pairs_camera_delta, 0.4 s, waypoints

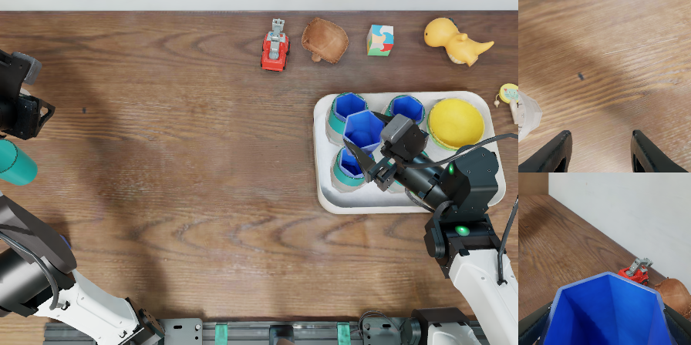R 170 -69 713, -68 -63 39, 69 -73 3, 60. L -398 -118 787, 21 -23 95, 94 33 -13, 37. Camera 906, 1 -32 -95

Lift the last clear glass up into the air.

R: position x=+45 y=+13 z=+5 rotation rx=+1.0 ry=+1.6 rz=+0.3 grip=-11 | L: position x=-58 y=-9 z=+18 rotation rx=+0.9 ry=-0.7 rz=-8.2 grip=+1
